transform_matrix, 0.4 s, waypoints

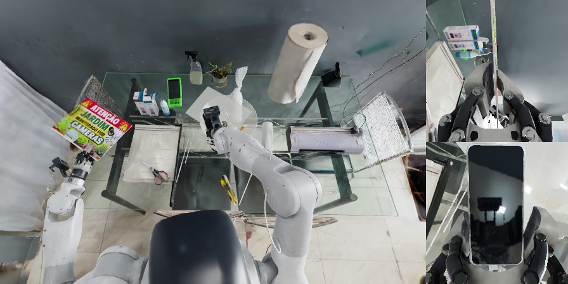R 591 -29 181, 65 21 -73, 32 -95 1, 81. L 449 496 249, 100 -9 -2, 2 -1 100, 2. Camera 77 -32 1069, 45 1 -90, 3 -100 0
right matrix: 0.687 0.319 0.653 0.591 0.236 -0.948 0.215 -0.029 0.688 0.007 -0.726 0.181; gripper: 0.081
left matrix: 0.094 0.016 0.995 0.449 0.996 -0.008 -0.094 0.496 0.007 1.000 -0.017 0.249; gripper: 0.002

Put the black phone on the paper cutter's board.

right matrix: 0.490 0.728 0.479 0.554 0.527 -0.685 0.503 0.111 0.695 0.006 -0.719 0.165; gripper: 0.040
left matrix: 0.094 0.015 0.995 0.449 0.996 -0.007 -0.094 0.496 0.006 1.000 -0.016 0.249; gripper: 0.000
